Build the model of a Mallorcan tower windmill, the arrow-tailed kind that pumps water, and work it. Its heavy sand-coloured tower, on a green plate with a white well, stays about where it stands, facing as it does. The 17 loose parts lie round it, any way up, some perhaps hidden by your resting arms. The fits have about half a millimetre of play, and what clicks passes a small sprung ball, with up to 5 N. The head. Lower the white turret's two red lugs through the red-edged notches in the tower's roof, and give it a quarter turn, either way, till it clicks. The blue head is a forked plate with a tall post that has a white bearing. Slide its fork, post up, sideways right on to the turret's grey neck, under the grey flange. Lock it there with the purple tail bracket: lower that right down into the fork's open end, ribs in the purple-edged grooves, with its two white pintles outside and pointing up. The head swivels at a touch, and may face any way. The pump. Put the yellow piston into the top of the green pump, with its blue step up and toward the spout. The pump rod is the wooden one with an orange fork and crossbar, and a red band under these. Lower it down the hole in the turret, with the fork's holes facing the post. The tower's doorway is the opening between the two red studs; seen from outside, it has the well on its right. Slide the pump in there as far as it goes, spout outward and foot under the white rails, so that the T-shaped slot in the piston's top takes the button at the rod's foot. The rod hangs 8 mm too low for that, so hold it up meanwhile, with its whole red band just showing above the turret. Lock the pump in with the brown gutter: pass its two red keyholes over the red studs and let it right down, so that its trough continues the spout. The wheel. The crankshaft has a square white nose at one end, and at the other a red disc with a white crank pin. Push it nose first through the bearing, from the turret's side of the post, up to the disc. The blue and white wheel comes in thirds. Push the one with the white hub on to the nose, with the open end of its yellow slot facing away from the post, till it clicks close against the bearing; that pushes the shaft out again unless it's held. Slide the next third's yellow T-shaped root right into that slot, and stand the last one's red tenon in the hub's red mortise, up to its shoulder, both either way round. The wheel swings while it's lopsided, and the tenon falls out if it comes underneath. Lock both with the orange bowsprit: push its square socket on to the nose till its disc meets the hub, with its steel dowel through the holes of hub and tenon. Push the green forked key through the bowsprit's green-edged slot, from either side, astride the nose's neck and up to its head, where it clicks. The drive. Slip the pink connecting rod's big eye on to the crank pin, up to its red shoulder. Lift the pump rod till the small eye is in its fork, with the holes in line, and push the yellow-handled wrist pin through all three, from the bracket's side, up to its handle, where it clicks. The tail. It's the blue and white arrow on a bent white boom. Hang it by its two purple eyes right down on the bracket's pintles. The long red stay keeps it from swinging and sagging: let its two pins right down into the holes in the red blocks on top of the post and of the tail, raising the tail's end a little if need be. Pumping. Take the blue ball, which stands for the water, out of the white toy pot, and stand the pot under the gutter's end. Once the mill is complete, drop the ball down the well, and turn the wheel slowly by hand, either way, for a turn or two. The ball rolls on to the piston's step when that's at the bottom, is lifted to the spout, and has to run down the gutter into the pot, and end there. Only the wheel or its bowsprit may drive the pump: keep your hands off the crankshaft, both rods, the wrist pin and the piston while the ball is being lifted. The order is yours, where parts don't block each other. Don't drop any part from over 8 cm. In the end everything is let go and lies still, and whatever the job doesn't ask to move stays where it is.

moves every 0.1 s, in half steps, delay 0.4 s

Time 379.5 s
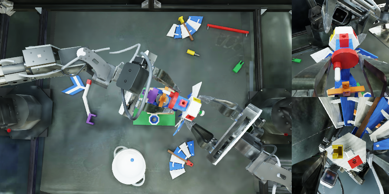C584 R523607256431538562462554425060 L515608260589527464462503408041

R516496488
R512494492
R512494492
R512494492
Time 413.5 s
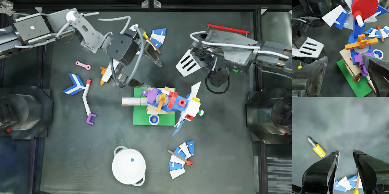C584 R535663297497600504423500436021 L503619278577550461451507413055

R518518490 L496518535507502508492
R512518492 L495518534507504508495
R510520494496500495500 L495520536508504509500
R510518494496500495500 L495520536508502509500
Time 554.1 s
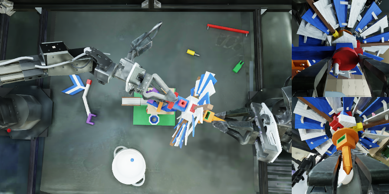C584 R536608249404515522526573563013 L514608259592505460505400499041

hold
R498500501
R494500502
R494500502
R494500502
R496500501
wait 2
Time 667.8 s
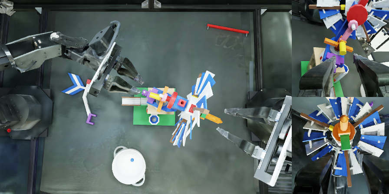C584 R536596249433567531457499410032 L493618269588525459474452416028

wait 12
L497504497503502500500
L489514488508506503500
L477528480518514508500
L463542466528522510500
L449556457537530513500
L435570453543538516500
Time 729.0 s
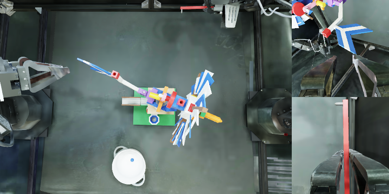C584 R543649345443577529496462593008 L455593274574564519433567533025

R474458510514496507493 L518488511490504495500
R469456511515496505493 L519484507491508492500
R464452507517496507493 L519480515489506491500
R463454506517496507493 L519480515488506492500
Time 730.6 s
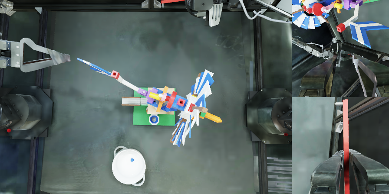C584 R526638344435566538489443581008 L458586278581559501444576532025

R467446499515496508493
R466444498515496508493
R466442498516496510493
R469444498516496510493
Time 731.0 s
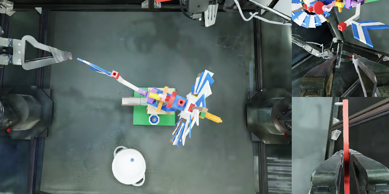C584 R521634343433562540488438577008 L459586279581558501444577531025

R469444498516496510493
R469442498514496509493
R469442495514496509493
R471442494514496509493
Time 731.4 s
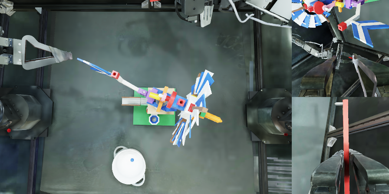C584 R517630342431559541487434574008 L459586279581558501444577531025

R471442494514498509493
R469440492515498511493
R469440492515498511493
R472440492515496511493
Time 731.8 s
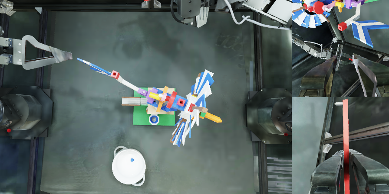C584 R512626341428555542487429570008 L459586279581558501444577531025

R471442491514496509493
R472440492512498511493
R471440491512498511493
R474442491514498509493
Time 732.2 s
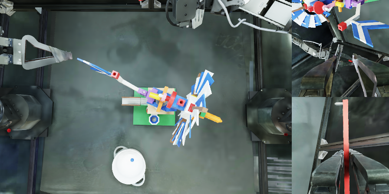C584 R508623339426552543487426566008 L459586279581558501444577531025

R475440490512498511493
R474438488513498512493
R474438488513498512493
R474440485512496511493
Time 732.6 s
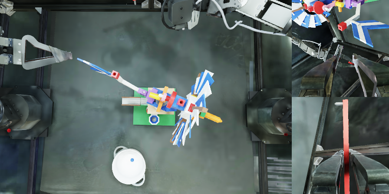C584 R504619337424548544487422561008 L459586279581558501444577531025

R475436487512496511493
R477436488513498512493
R477436488513498512493
R477438486512498511493
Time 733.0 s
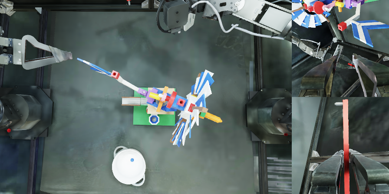C584 R501615335422544545488419558008 L459586279581558501444577531025

R477436483511498512493
R477436483512498514493
R479436482512498514494
R480436483511498512494
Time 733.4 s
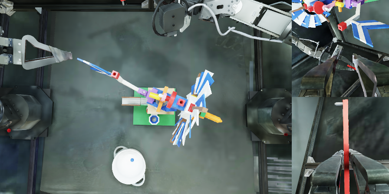C584 R497611332420539545489416553007 L459586279581558501444577531025

R480434483511498512494
R481434485511498512494
R481436485513498512494
R481436482512498514494
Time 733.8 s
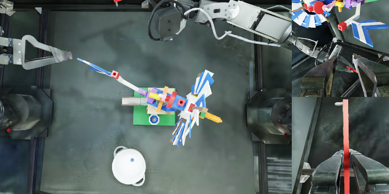C584 R493607329418535545490414550007 L459586279581558501444577531025

R483436480511498512494
R482434479509498513494
R483434480512498514494
R484432479512498514494
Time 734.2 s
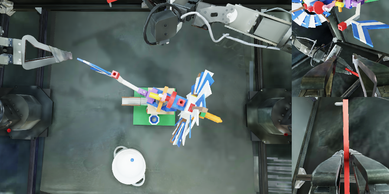C584 R490603326416531545492411546007 L459586279581558501444577531025

R484434479511498512494
R484434479509498513494
R486436481509498513494
R493440485508500512494
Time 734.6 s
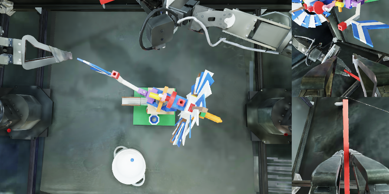C584 R487599323415527545494410542007 L459586279581558501444577531025

R493442485508500512494
R494444487508500512494
R493442482508500512494
R494440484508500512494
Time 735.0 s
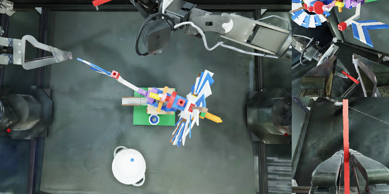C584 R484595320413523544495408539007 L459586279581558501444577531025

R495442486509498511494
R495442486508498512494
R497446487506500510493
R496448490506500510493
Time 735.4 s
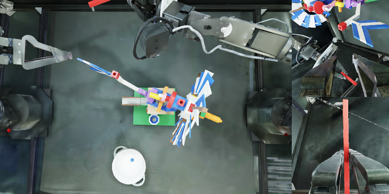C584 R483593318413521544497407538007 L459586279581558501444577531025

R496446490506500510493
R499448490506500510493
R499450490505500512493
R498450491505500509493
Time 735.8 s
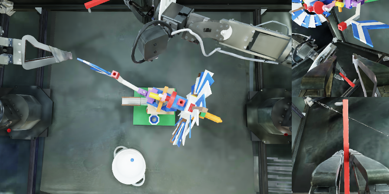C584 R482591316412519544498407536007 L459586279581558501444577531025

R498450491504500510493
R499450490504500510493
R499452490504500510494
R501450492506500510493
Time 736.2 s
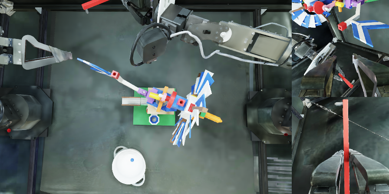C584 R481589315412517544499406534007 L459586279581558501444577531025

R501450492506500510493
R499452493506500510493
R499450490504500510494
R499452490504500510493
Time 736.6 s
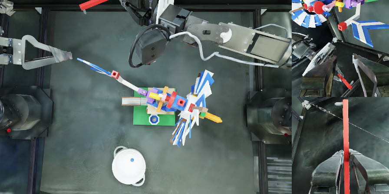C584 R481588314412516544500406534007 L459586279581558501444577531025

R499452490504500510493
R502452493504500510493
R500456494505500509493
R503456497505500509493
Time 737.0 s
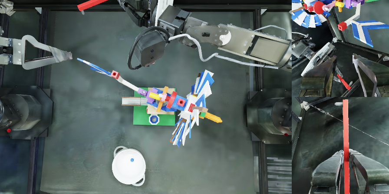C584 R480587313411515544500406533007 L459586279581558501444577531025

R503458497504500507494
R505456496502500509494
R503468497502500506493
R500482497
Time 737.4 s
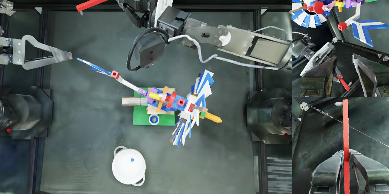C584 R480586312411514544501405532007 L459586279581558501444577531025

R499492498
R500496500
hold
R496490493503500503493
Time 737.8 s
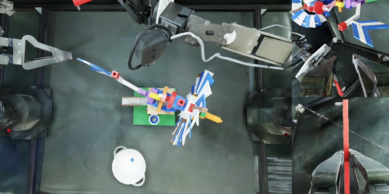C584 R480582312411511544504405531007 L459586279581558501444577531025

R494482484
R492476475504498507494
R492476475504498507494
R492476478505498506494
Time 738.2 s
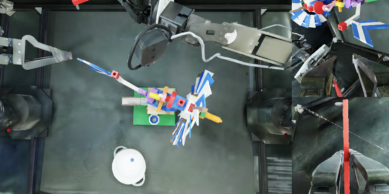C584 R480581312411510544504405530007 L459586279581558501444577531025

R492476478505498506494
R492474478504500505494
R493478480504500505494
R493478480502498506494
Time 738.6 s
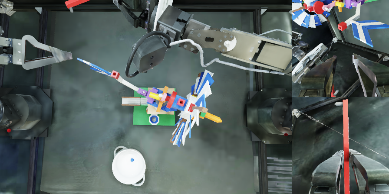C584 R478577307410506543507404528007 L459586279581558501444577531025

R494476481502500506494
R494474478504500507494
R495476476502498506494
R495476476502498506494
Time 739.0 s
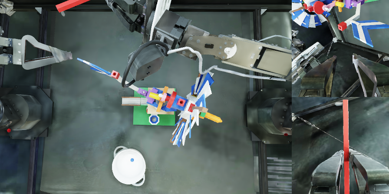C584 R477573303409502542510404525007 L459586279581558501444577531025

R496476477505500506494
R496476477505500506494
R496478474504498505494
R497476476504498505494
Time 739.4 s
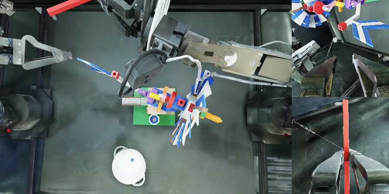C584 R476569299409498542513404523007 L459586279581558501444577531025

R497476476504498505494
R497476476505500506494
R499478474507500505494
R498480473505498503494
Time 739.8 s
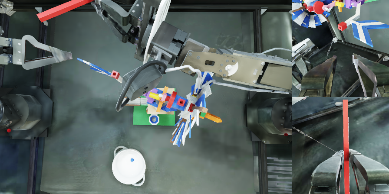C584 R475565296409494541515403521007 L459586279581558501444577531025

R499476472505498503494
R500478473505498503494
R500482476505500503494
R502480475505500503494
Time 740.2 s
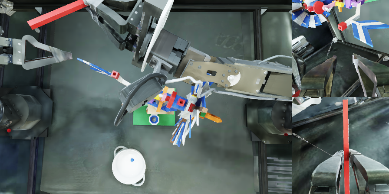C584 R474561290409490540518403518007 L459586279581558501444577531025

R500484473505498503494
R502482472505498503494
R502482472507500502494
R502482472507500502494
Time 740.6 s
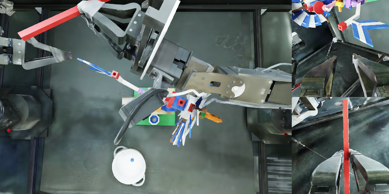C584 R474558286409488539519403515007 L459586279581558501444577531025

R502482469505498503494
R502484472505498503494
R500488479505498503494
R503490479508502501494
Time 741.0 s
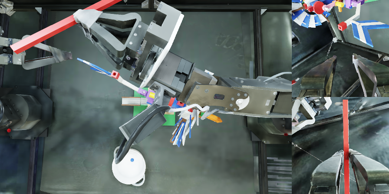C584 R475554280408485537521403511007 L459586279581558501444577531025

R503494473507504499493
R504496468507504499493
R502496466507504499493
R504496468507506499493
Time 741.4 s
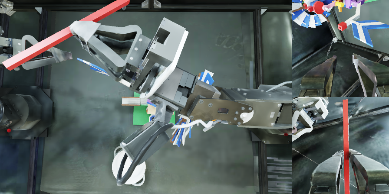C584 R475552276409482536522403508008 L459586279581558501444577531025

R504496468507506499493
R504500468507504499493
R502510472507508496493
R503520476508512493493
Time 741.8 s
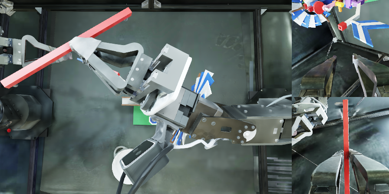C584 R476551271409481538522403504008 L459586279581558501444577531025

R503530476506512489493
R499540477505512488493
R497546479507514486493
R493546482505510488493
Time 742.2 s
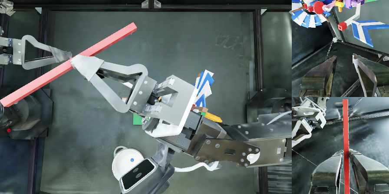C584 R477550265411479542522402498008 L459586279581558501444577531025

R493550482505510485493
R494552484507512483493
R497558481507514481493
R499558480507514481493
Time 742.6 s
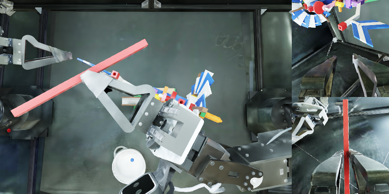C584 R479551262414481547518402495008 L459586279581558501444577531025

R498554483507514483493
R496554495504518486493
R495554507502524487493
R495550515499528487493
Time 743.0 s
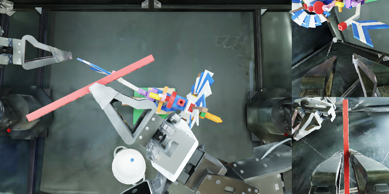C584 R481557259417487554510401491008 L459586279581558501444577531025

R494536511499520493493
R495532510500518494493
R496534514499520496493
R497538518498526494493
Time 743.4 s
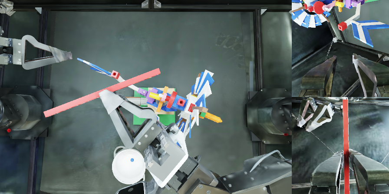C584 R482563260424492565503400491008 L459586279581558501444577531025

R496532514499520496493
R499532511499520496493
R501534510499522496493
R504538510498524494493
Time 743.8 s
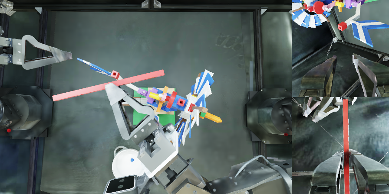C584 R483567263433495574501400493008 L459586279581558501444577531025

R502532509500520494493
R504532507500520494493
R505534506500520494493
R508540503499522493493
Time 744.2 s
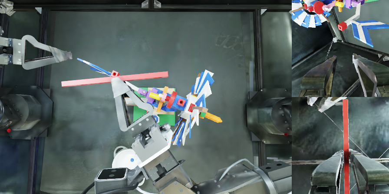C584 R485571266444498583499400497008 L459586279581558501444577531025

R505534503499520493493
R508534503499520493493
R510534502499520493493
R510534499501520492493
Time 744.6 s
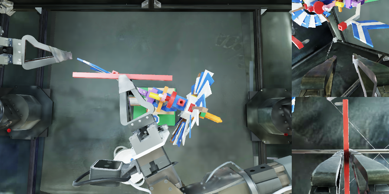C584 R487576268456501590497400499008 L459586279581558501444577531025

R509532498502520493493
R506526498502514493493
R506522498502512496493
R505522496502510496493
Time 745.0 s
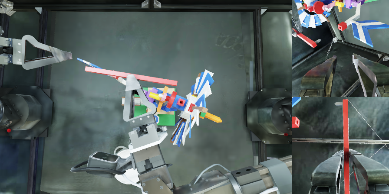C584 R490580269468504595494400503008 L459586279581558501444577531025

R505524496503512495493
R503524495502510493493
R505520496502510496493
R503518495502508496493
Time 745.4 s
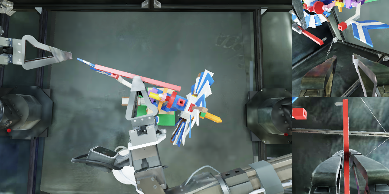C584 R492583269476506597493400504008 L459586279581558501444577531025

R502518496503508495493
R500516497503506495493
R500514497502506496493
R497516497
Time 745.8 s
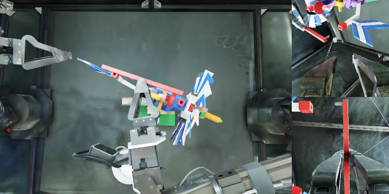C584 R494586268483508598492401506008 L459586279581558501444577531025

R496514498
R494516500
R494516500
R496518498
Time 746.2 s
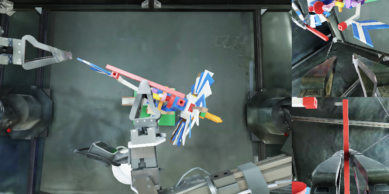C584 R496588268487509599491401508008 L459586279581558501444577531025

R496520498506498498493
R496520498506498498493
R496520498505498496493
R494518500505500496493
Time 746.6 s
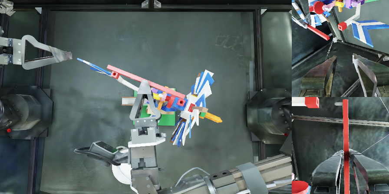C584 R496588268488509599492401508008 L459586279581558501444577531025

R496518498505500496493
R496518498505500496493
R496516498505498496493
R494514500505498496493
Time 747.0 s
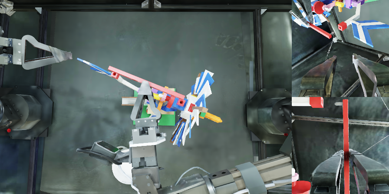C584 R496590268487509599491401508008 L459586279581558501444577531025

R494512500
R496510501
R496510501
R496508498
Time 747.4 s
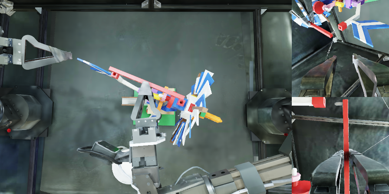C584 R496591268488509599491401508008 L459586279581558501444577531025

R497504500
hold
hold
hold
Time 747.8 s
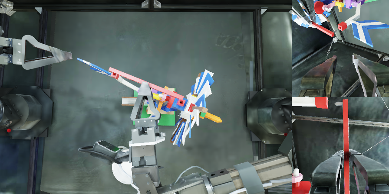C584 R496592268487508599490401507008 L459586279581558501444577531025

hold
hold
hold
R502502499
